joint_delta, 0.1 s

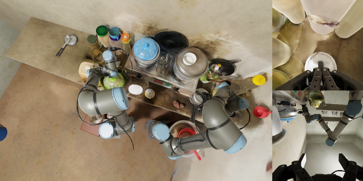R joints -145 -122 -95 -171 134 -24, 221 -435 288, 20 93 32, -97 23 -6, 87. L joints -76 -110 -115 -26 86 12, 620 196 69, 35 0 -94, 1 -100 0, 0. Camera 73 -14 1192, 23 0 -97, 2 -100 0

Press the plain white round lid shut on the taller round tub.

R500500500500500500501 L500498499500500500499
